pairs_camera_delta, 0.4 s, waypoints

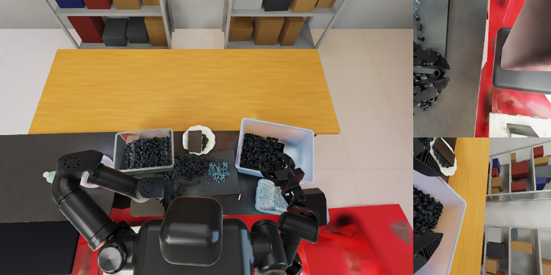R 285 78 969, -29 -73 62, 96 -25 15, 94. L -164 316 1080, -1 40 92, -99 9 -5, 15. Camera 1170, 1 -40 -92

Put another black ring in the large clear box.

L: position x=-33 y=-93 z=-62 rotation rx=+4.5 ry=+2.8 rz=+8.6 grip=-15
